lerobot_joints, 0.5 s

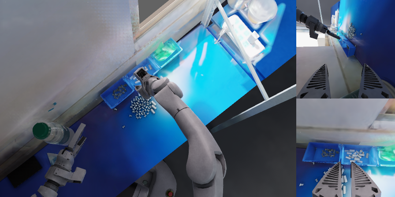R joints 56 -7 -125 -71 102 -39 16, 588 113 95, 18 39 -90, 92 -40 1, 32. L joints 150 78 -2 -165 43 71 35, 281 255 150, 93 0 -37, -37 2 -93, 119. Camera 271 -54 1393, 20 8 -98, 38 -93 0
{"right_j1.pos": 56.5, "right_j2.pos": -7.2, "right_j3.pos": -125.5, "right_j4.pos": -71.4, "right_j5.pos": 102.0, "right_j6.pos": -38.7, "right_j7.pos": 15.9, "right_grip.pos": 27, "left_j1.pos": 149.6, "left_j2.pos": 77.9, "left_j3.pos": -2.0, "left_j4.pos": -165.5, "left_j5.pos": 43.2, "left_j6.pos": 71.4, "left_j7.pos": 34.5, "left_grip.pos": 99}

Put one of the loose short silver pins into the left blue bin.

{"right_j1.pos": 61.2, "right_j2.pos": -10.5, "right_j3.pos": -124.1, "right_j4.pos": -92.7, "right_j5.pos": 102.1, "right_j6.pos": -43.5, "right_j7.pos": 9.0, "right_grip.pos": 27, "left_j1.pos": 149.6, "left_j2.pos": 77.9, "left_j3.pos": -2.0, "left_j4.pos": -165.5, "left_j5.pos": 43.2, "left_j6.pos": 71.4, "left_j7.pos": 34.5, "left_grip.pos": 99}
